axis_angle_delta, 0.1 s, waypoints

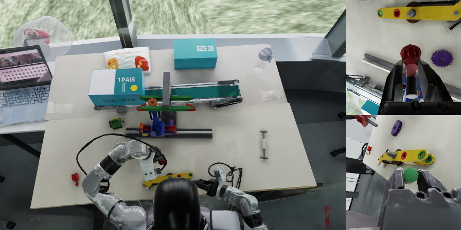R 165 -72 49, 41 83 -38, 35 -52 -78, 17. L 243 71 133, 9 -38 -92, -7 92 -38, 17. Camera -30 8 1063, 45 0 -90, -3 -100 -2

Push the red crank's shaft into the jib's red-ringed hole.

right position: 0.0 0.0 0.0; rotation: 0.90 0.43 0.00 0.3; gripper: 0.0
left position: -1.7 -2.9 -0.7; rotation: 0.32 -0.29 -0.90 20.1; gripper: 0.1
